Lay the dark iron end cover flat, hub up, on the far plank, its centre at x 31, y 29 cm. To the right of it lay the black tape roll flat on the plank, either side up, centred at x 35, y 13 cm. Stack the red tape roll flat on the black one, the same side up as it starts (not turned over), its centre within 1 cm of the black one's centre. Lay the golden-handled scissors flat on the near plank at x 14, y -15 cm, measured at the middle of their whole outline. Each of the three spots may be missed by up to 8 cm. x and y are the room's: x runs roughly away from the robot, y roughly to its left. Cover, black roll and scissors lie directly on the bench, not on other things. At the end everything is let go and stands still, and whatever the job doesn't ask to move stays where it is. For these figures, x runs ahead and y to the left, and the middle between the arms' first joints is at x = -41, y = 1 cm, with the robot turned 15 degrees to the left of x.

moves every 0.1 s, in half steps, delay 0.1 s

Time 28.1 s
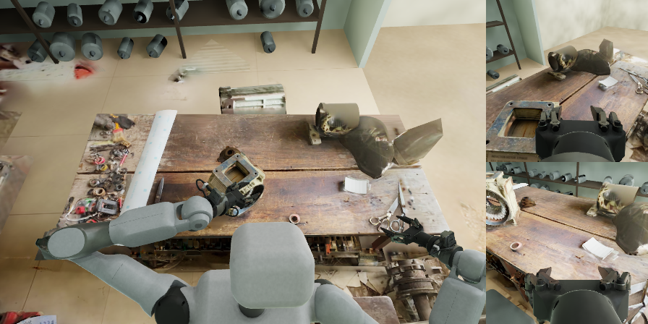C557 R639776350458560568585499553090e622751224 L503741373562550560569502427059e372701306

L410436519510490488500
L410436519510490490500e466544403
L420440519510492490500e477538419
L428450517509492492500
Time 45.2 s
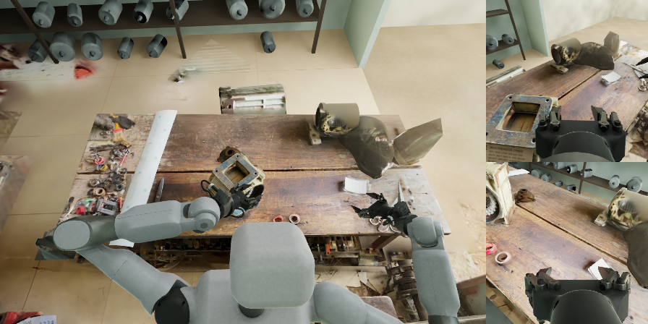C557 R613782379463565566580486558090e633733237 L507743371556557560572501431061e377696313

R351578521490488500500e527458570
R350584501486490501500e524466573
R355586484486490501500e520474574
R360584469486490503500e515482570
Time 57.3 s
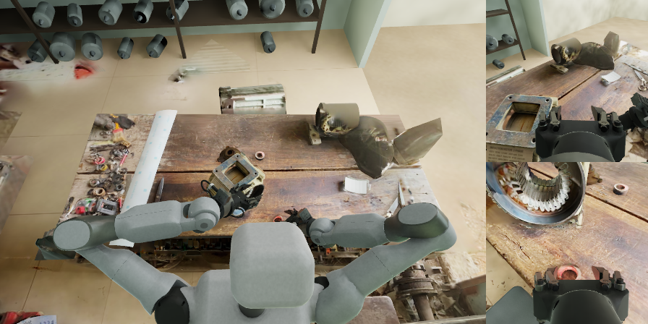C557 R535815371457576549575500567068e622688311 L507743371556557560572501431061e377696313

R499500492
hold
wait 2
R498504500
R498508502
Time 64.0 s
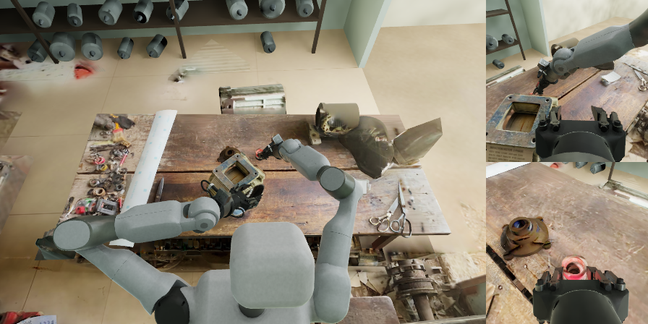C557 R515815465458577548575500566043e579711354 L507743371556557560572501431061e377696313

R498512498
R498512498
R500506500
hold
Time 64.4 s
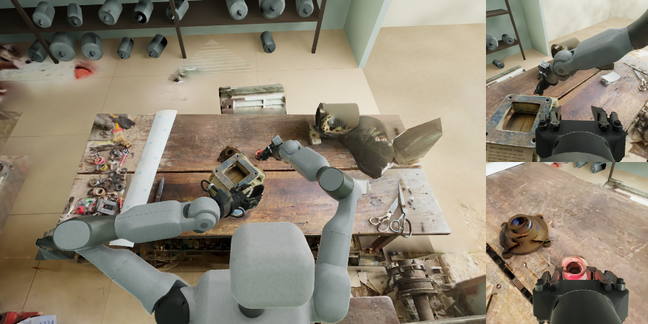C557 R515817464458577548575500566043e579713355 L507743371556557560572501431061e377696313

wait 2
R500500500500500502518
R500500500500500502518
R502500500498500500516
R502500500500500500505
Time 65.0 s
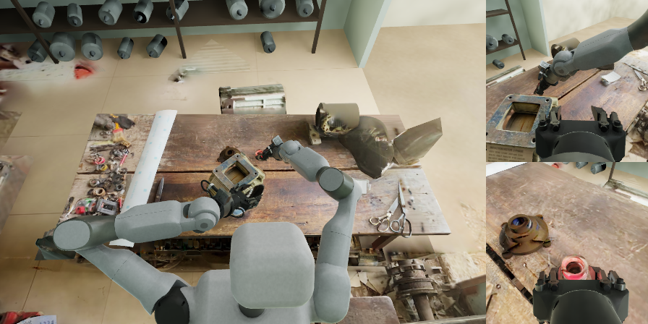C557 R515818464457577548575500566057e579712355 L507743371556557560572501431061e377696313

R506474497
R508450488
R537422481502514502500
R559414469505526503500
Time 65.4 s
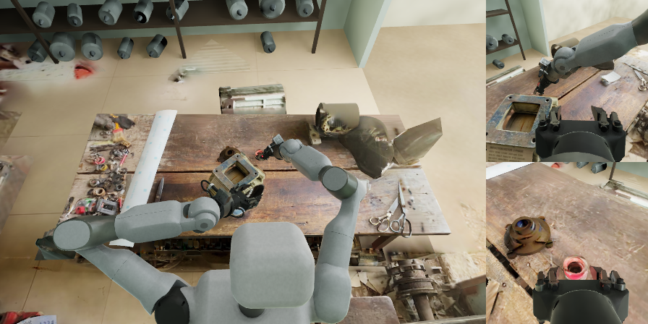C557 R517812463458577549576500565060e583708352 L507743371556557560572501431061e377696313

R569420455505530503500
R574426450505534503500
R573430446505536505500
R574430448505534505500
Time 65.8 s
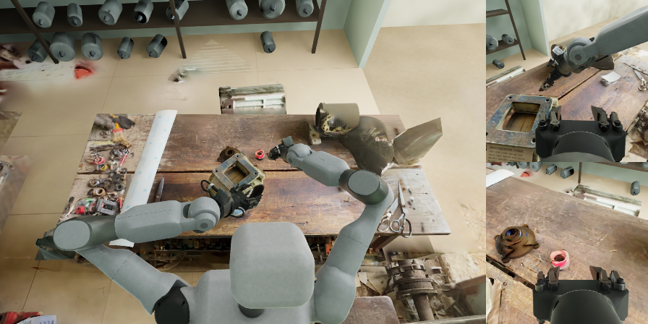C557 R532798454471575560589498545060e598697342 L507743371556557560572501431061e377696313

R574430450505534505500
R576428451507536505500
R565438455505532505500
R554448460503526504500
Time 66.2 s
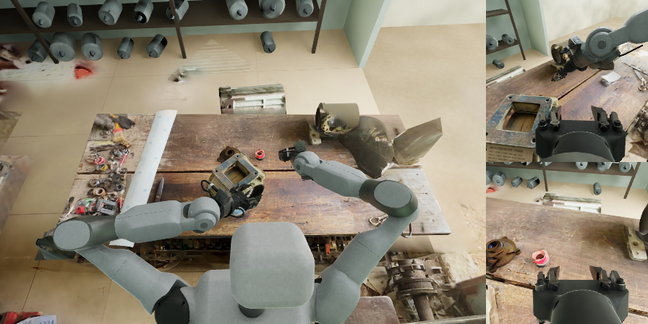C557 R547786444487572568598499520060e610692330 L507743371556557560572501431061e377696313

R531468478502514502500
R507486495
hold
hold
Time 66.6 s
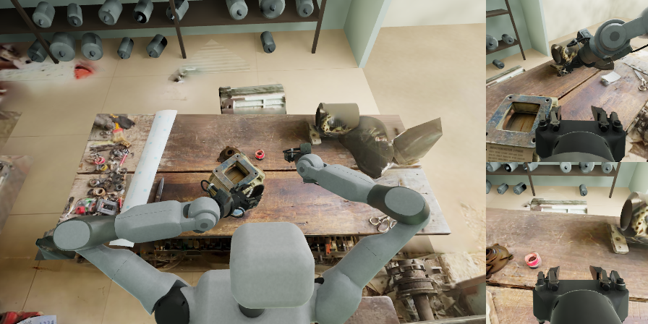C557 R553781440492571570599500511060e614690324 L507743371556557560572501431061e377696313

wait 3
R510498500e507504495
R539498501502506502500e521512482
R581498499502514502500e539524466
R621502492502522502500e556538449
R654508484502526502500e567554433
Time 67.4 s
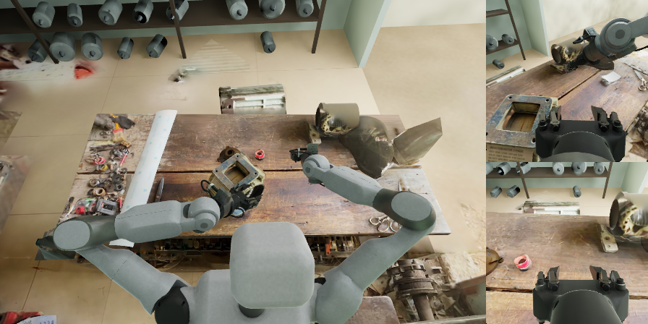C557 R564780440496570572600500505060e620694319 L507743371556557560572501431061e377696313

R677518469501530504500e574566415
R697526453501536504500e573578401
R707538433501540504500e567588388
R705552411499542506500e557596378
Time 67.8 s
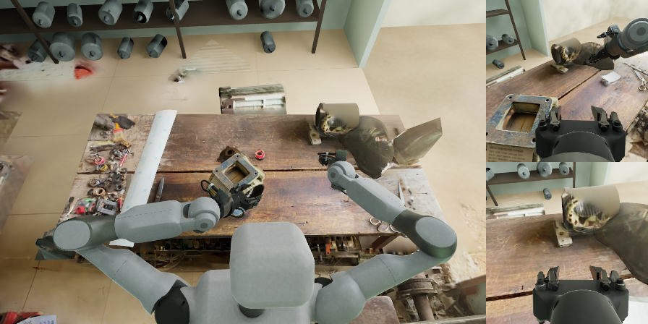C557 R600784433512569571598501483060e633707302 L507743371556557560572501431061e377696313

R702564391497544507500e543602372
R688574376495542505500e527604371
R668580363493540505500e511602374
R648590353491540506500e498594378
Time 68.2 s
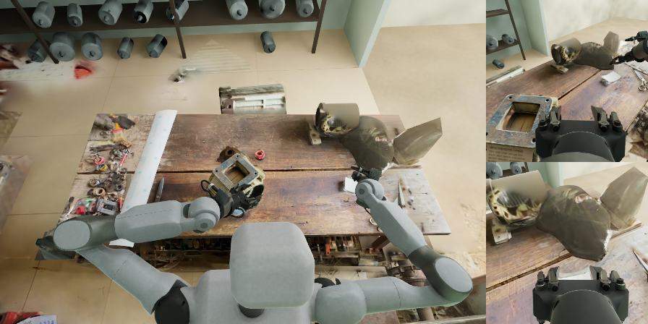C557 R640796411531571564589501455060e640726278 L507743371556557560572501431061e377696313

R617584360493536507500e486588391
R590574373495530505500e479576406
R569566390495526505500e476562423
R545552414495520505500e480546445
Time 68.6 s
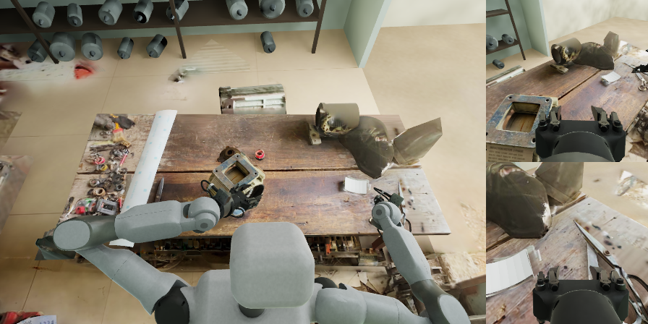C557 R663811385543575551576501435060e638742258 L507743371556557560572501431061e377696313

R525530449496510503500e486528468
R507512480e494512487
hold
hold
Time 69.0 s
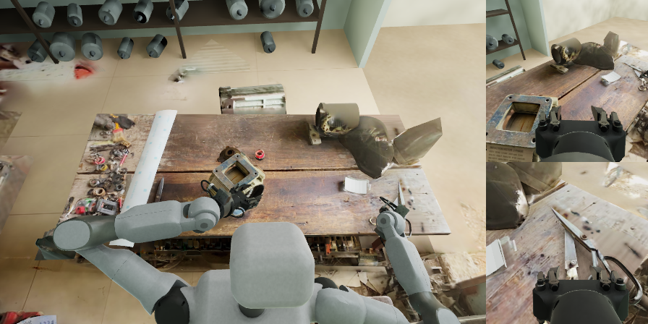C557 R667817376545577546571501430060e636747251 L507743371556557560572501431061e377696313

hold
hold
R500502502500500500487
R501508504500500500488
R503510506500500500491
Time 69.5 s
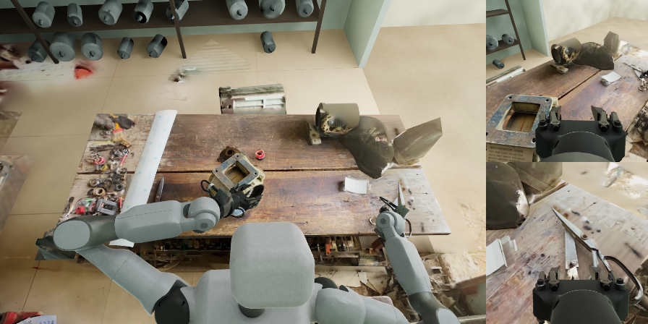C557 R667818376544576547572501430053e636747251 L507743371556557560572501431061e377696313

R503510506e508480513
R503508506e508476513
R502512502
R502510502
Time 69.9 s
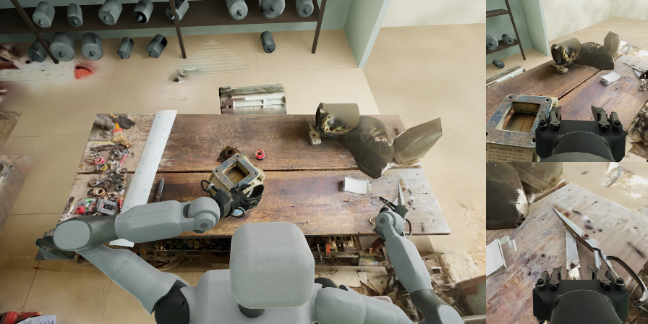C557 R668819377544576547572501430048e637744253 L507743371556557560572501431061e377696313

R502512502
R501512504
R503512504
R501512504
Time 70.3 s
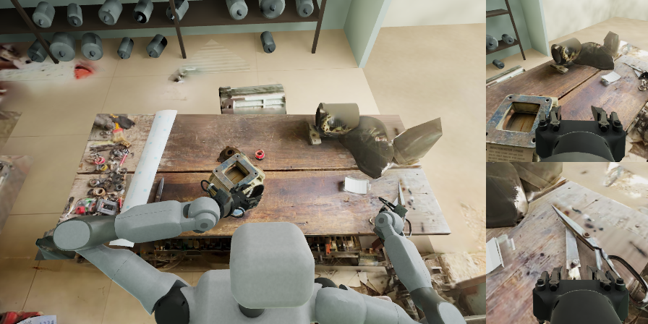C557 R668821378545576547572501430048e637743254 L507743371556557560572501431061e377696313

R501512504
R501510506
R503508506
R500500500
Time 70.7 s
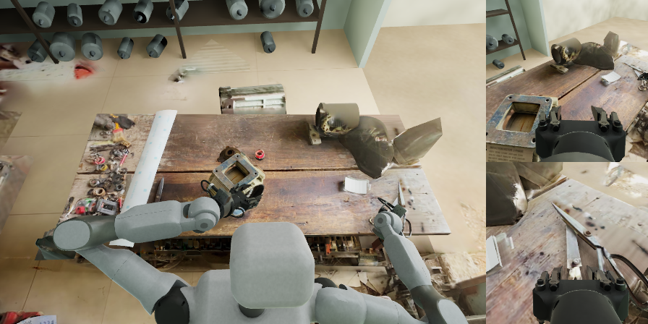C557 R668823378545576547572501430048e638742256 L507743371556557560572501431061e377696313

R500500500
hold
hold
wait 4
R500500500500500500460
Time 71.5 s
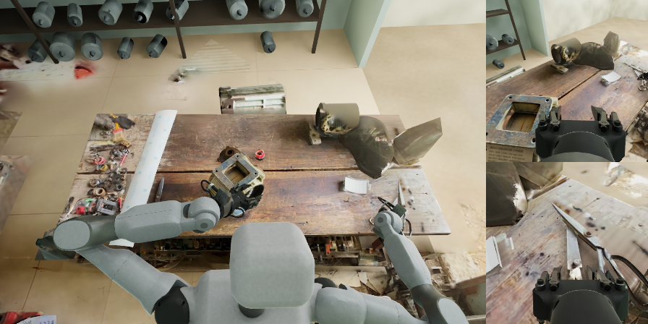C557 R668823379545576547572501430048e638742256 L507743371556557560572501431061e377696313

R500498500500500500460
R500498500500500500464
R500498500500500500477
R500498500500500500477
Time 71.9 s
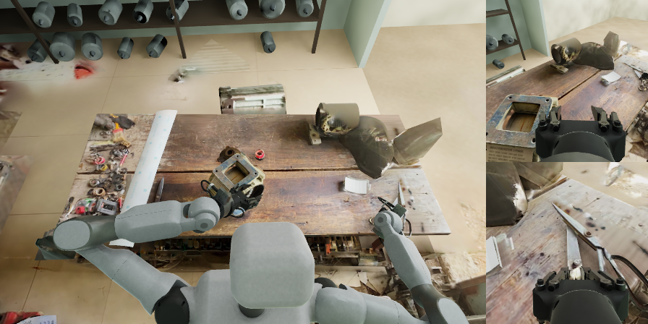C557 R668823379544576547572501430024e638742256 L507743371556557560572501431061e377696313

R500498500500500500477
R493498485
R486498470
R480502469
R477500476
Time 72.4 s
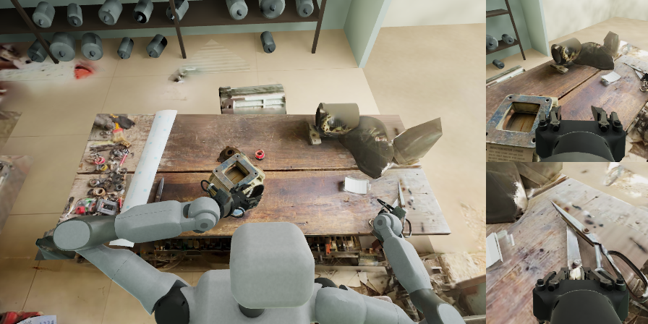C557 R666823375544577547572501430024e637744253 L507743371556557560572501431061e377696313

R474488491
R474476501
R466450514
R459428522
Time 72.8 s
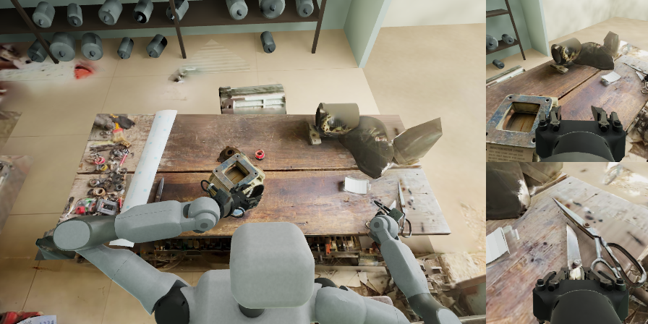C557 R661820373545577545571500430024e636745251 L507743371556557560572501431061e377696313

R438414530504494497490
R422414527504490497490
R411416523502488500490
R413414522502490500490e512472532
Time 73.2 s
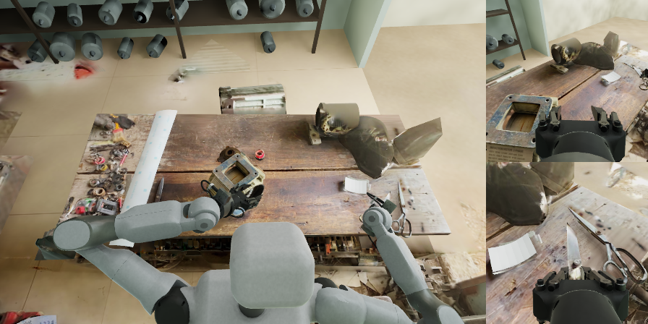C557 R649805376543577547573500432024e637744254 L507743371556557560572501431061e377696313

R425422522504490499490e512468534
R434434518502490498490
R465466509
R488484510
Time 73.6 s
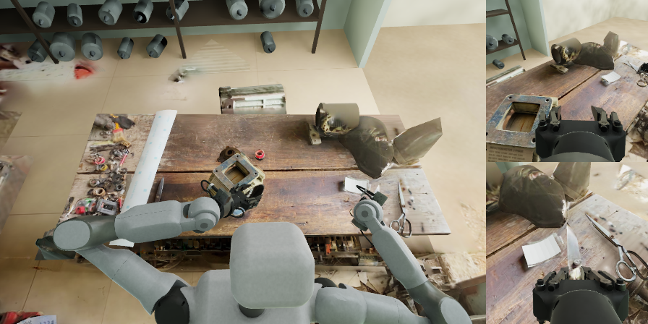C557 R635792379541577549577501436024e639740259 L507743371556557560572501431061e377696313

R499496504
R500498502
R492500510502498498490e502490510
R463510533501488494490e509464537
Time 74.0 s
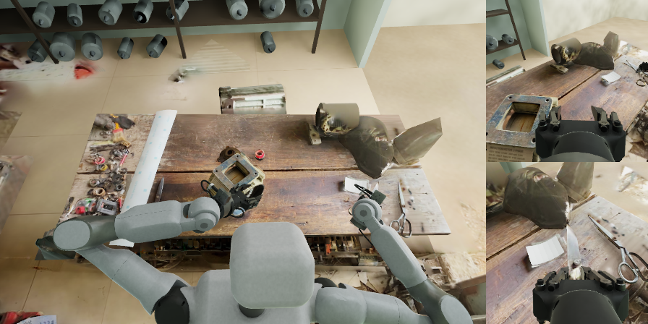C557 R634791380541576550577501436024e639737262 L507743371556557560572501431061e377696313

R418532562498474490490e512436577
R368558577498462488490e508422619
R325586575497452492490e495428647
R288614554492444499490e477452661
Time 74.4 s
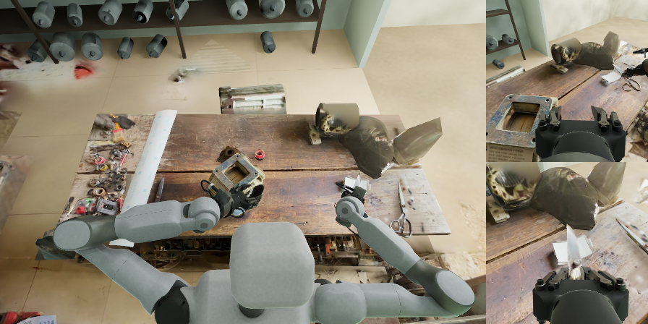C557 R615798393534573559588498452024e640727277 L507743371556557560572501431061e377696313

R283618526492448503490e466476655
R309606501493456505490e461498629
R370574488493470505490e471508583
R445534490496488501490e486506535
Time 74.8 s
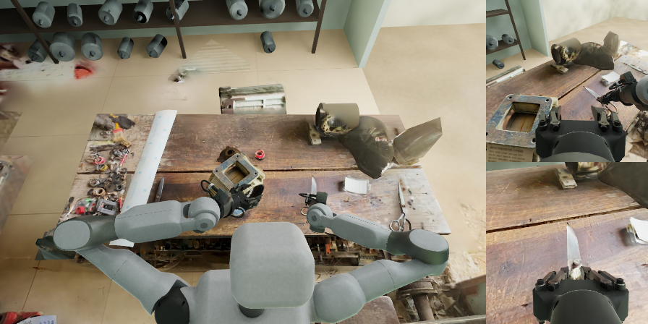C557 R576818398511576564598500482024e635722303 L507743371556557560572501431061e377696313

R487508498
hold
hold
hold
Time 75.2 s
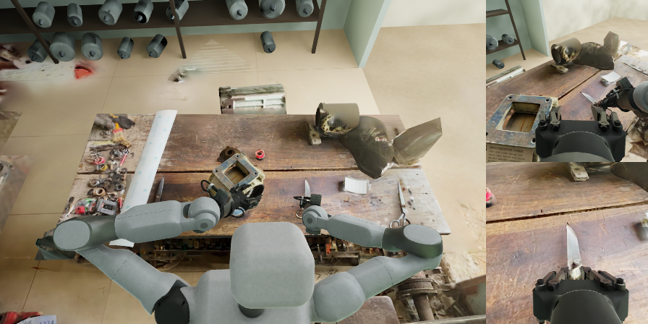C557 R572820397509577564599500485024e634723307 L507743371556557560572501431061e377696313

R500506500
R500510500
R500512500
R500514498
R500512498
